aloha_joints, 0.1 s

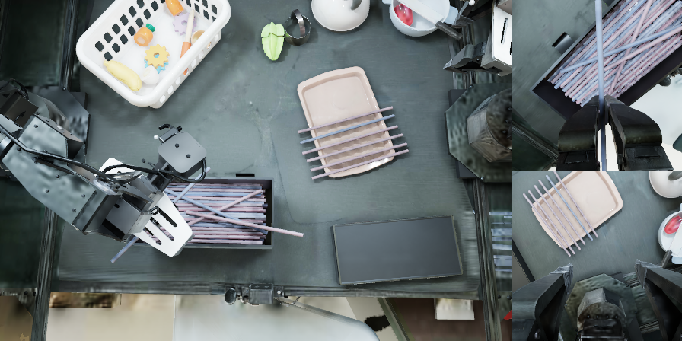R joints -20 -44 29 2 84 -3, 54 -279 278, 10 34 -94, 96 -27 0, 62. L joints -33 1 3 8 84 -84, -180 150 206, 11 -11 -99, -66 -75 1, 2. Camera -250 -8 838, 21 3 -98, 1 -100 -3
[-0.584, 0.017, 0.047, 0.145, 1.473, -1.465, 0.03, -0.347, -0.771, 0.500, 0.031, 1.466, -0.045, 1.00]

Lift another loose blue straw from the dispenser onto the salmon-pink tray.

[-0.488, 0.069, 0.010, 0.161, 1.440, -1.338, 0.00, -0.347, -0.771, 0.500, 0.031, 1.466, -0.045, 1.00]
